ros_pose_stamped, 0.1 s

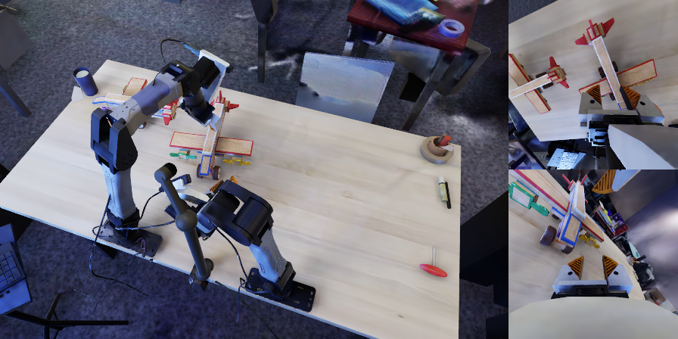R 252 11 72, 97 -13 -19, 6 -68 73, 51. L 391 141 178, 26 4 -96, -28 -95 -11, 58. Camera -246 -248 1037, 51 17 -85, 32 -95 0
right_pose: {position: {x: 0.2519, y: 0.0109, z: 0.0715}, orientation: {x: 0.724, y: 0.269, z: 0.562, w: 0.296}}
right_gripper: {position: 0.0512}
left_pose: {position: {x: 0.3909, y: 0.1415, z: 0.1780}, orientation: {x: -0.980, y: 0.147, z: -0.129, w: 0.038}}
left_gripper: {position: 0.0579}

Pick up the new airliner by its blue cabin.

right_pose: {position: {x: 0.2519, y: 0.0108, z: 0.0716}, orientation: {x: 0.724, y: 0.268, z: 0.562, w: 0.297}}
right_gripper: {position: 0.0516}
left_pose: {position: {x: 0.4007, y: 0.1355, z: 0.1692}, orientation: {x: -0.986, y: 0.013, z: -0.164, w: 0.031}}
left_gripper: {position: 0.0577}
